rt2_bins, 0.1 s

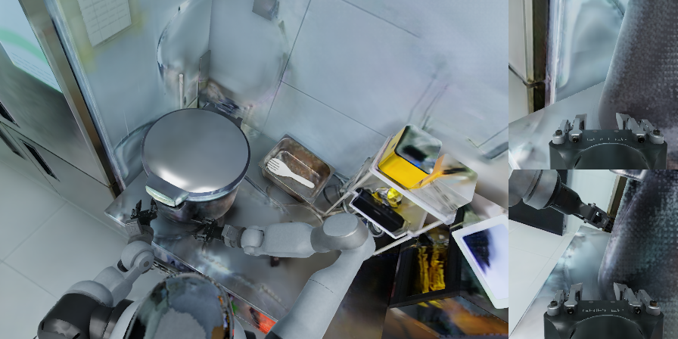R 386 106 93, 17 84 -52, 98 -7 20, 47. L 441 307 91, 84 31 -45, 44 -87 21, 46. Camera -5 -5 1189, 56 -6 -83, 20 -96 21

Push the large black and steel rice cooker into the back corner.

0 127 128 128 128 128 128 127 129 128 128 128 128 128 128
